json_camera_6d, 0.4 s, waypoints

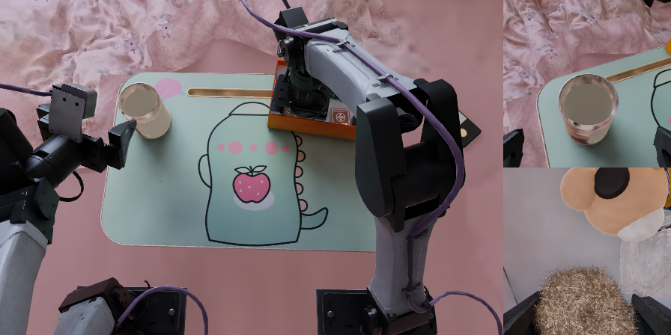R 99 -117 758, 3 28 96, 98 19 -8, 59. L -246 -85 599, 33 -62 71, 93 35 -12, 89. Camera 920, -1 -28 -96
{"right": {"position": [0.099, -0.117, 0.758], "rotation": [0.207, -0.940, 0.272, 0.978, 0.192, -0.083], "gripper": 0.059}, "left": {"position": [-0.246, -0.085, 0.599], "rotation": [0.175, -0.701, -0.691, 0.929, 0.350, -0.119], "gripper": 0.089}}

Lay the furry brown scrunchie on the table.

{"right": {"position": [0.098, -0.116, 0.757], "rotation": [0.207, -0.937, 0.282, 0.978, 0.194, -0.076], "gripper": 0.048}, "left": {"position": [-0.246, -0.085, 0.599], "rotation": [0.176, -0.702, -0.690, 0.929, 0.351, -0.119], "gripper": 0.090}}
